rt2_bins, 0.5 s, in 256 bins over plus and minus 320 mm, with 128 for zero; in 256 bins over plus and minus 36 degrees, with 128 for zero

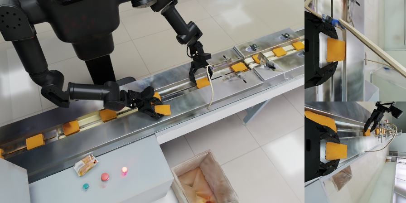R 243 249 49, 23 73 -64, 95 -30 0, 68. L 159 573 19, 67 0 -74, -1 -100 -1, 90. Camera 748 -39 1087, -48 21 -85, 40 92 0

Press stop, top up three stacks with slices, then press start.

0 128 123 135 126 129 128 78 127 128 131 128 128 128 20
